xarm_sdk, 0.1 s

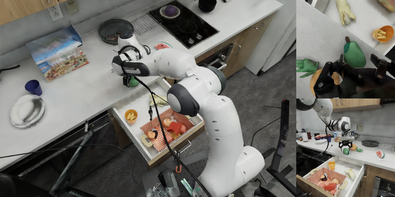R 679 201 233, -2 1 -100, -78 62 3, 84. Camera -86 351 1239, 51 -17 -84, -32 -95 0
arm.set_servo_cartesian([678.8, 201.1, 233.5, 178.6, -0.4, -128.5])
arm.set_gripper_position(810)

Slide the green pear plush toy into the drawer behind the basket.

arm.set_servo_cartesian([687.7, 201.1, 226.3, 179.9, 0.1, -129.5])
arm.set_gripper_position(416)
